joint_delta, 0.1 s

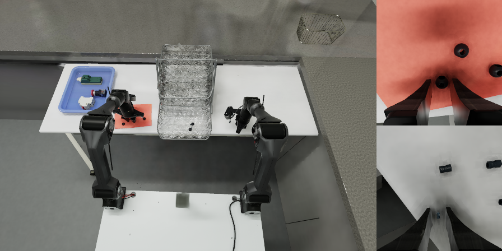R joints 1 115 -72 2 51 -65, 370 -288 12, 1 1 -100, 90 -43 1, 17. L joints -1 120 -79 -1 54 7, 390 287 15, 0 0 -100, -13 -99 0, 27. Camera -161 -27 978, 48 1 -88, 3 -100 0

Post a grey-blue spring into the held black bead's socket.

R500500500500500500483 L500502499500500500480
